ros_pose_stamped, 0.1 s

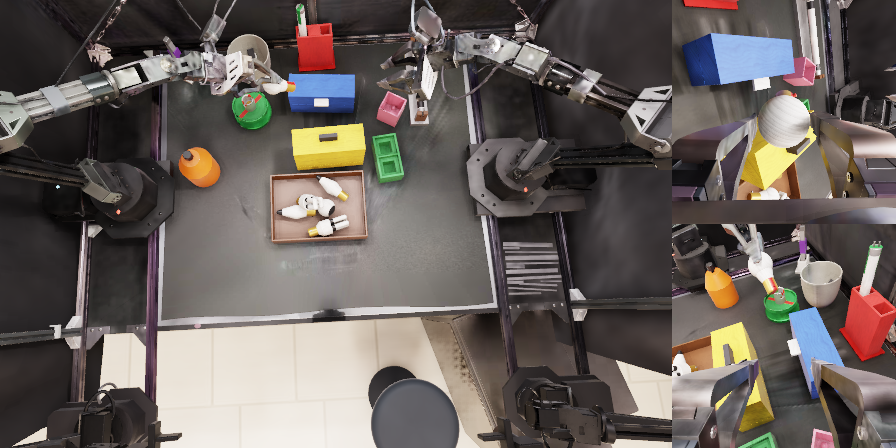R 174 -147 247, 17 84 -52, 95 -28 -14, 40. L 192 97 204, 14 -79 -59, -16 -61 78, 42. Camera -287 -21 1020, 19 -1 -98, -6 -100 0
right_pose: {position: {x: 0.1745, y: -0.1467, z: 0.2468}, orientation: {x: -0.716, y: -0.495, z: -0.353, w: 0.342}}
right_gripper: {position: 0.0398}
left_pose: {position: {x: 0.1920, y: 0.0966, z: 0.2036}, orientation: {x: 0.892, y: -0.042, z: 0.099, w: 0.439}}
left_gripper: {position: 0.0425}

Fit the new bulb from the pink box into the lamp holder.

right_pose: {position: {x: 0.1819, y: -0.1668, z: 0.2503}, orientation: {x: -0.760, y: -0.500, z: -0.314, w: 0.271}}
right_gripper: {position: 0.0405}
left_pose: {position: {x: 0.2049, y: 0.1104, z: 0.2073}, orientation: {x: 0.926, y: -0.024, z: 0.110, w: 0.360}}
left_gripper: {position: 0.0000}
